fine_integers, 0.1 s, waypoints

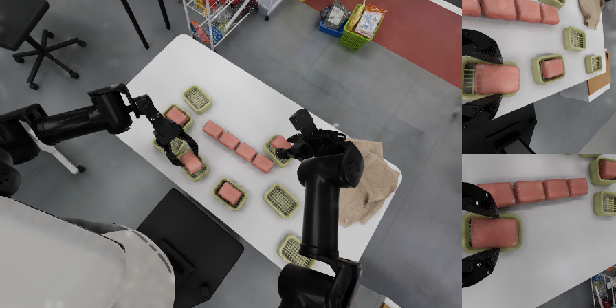R 586 -107 82, 8 46 -88, 98 -18 0, 54. L 325 134 81, -13 -68 -72, -98 20 0, 53. Camera 263 -115 839, 22 18 -96, 62 -79 -1
58622,-10713,8158,-21358,-17779,-5301,5361,32493,13354,8127,15645,-19167,6380,5340

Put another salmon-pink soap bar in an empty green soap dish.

58655,-10948,5067,-21325,-17809,-5307,3834,32576,13745,5055,15633,-19186,6408,3858
